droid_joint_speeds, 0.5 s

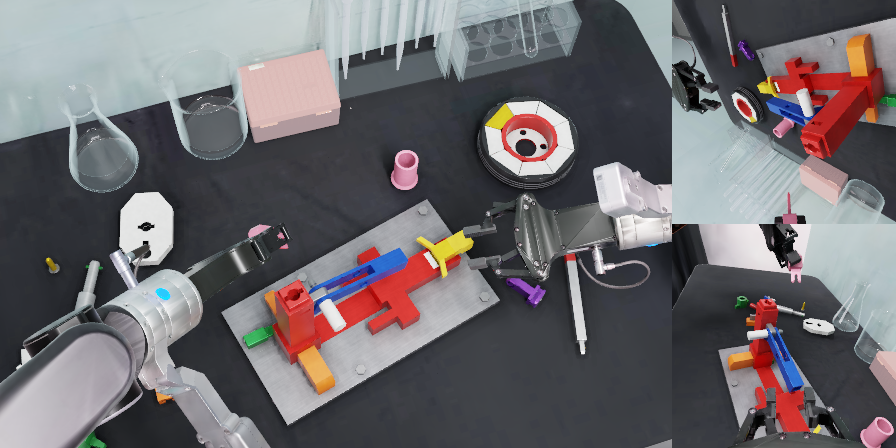R joints 72 53 -106 -64 72 -36 58, 472 -156 157, 14 96 -25, 98 -10 17, 26. L joints -74 56 83 -108 44 -13 -28, 497 68 224, 54 -61 -58, 11 74 -66, 12. Camera 93 86 1089, 42 -10 -90, -23 -97 0

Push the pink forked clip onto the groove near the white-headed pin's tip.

[0.00, 0.00, 0.00, 0.00, 0.00, 0.00, 0.00, 0.64, -0.40, -0.42, 0.17, 0.33, 0.48, -0.94, 0.00, 1.00]
